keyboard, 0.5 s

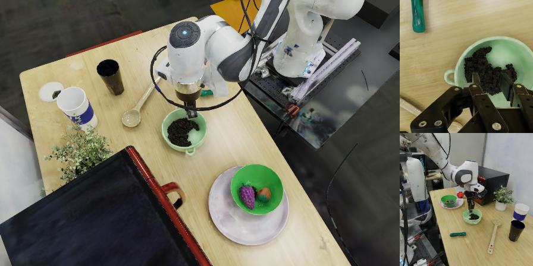R -37 825 495, 0 100 3, 20 3 -98, 34. Camera 940, -1 89 45, 100 1 0

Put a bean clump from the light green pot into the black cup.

> a5 f7 s9 k1
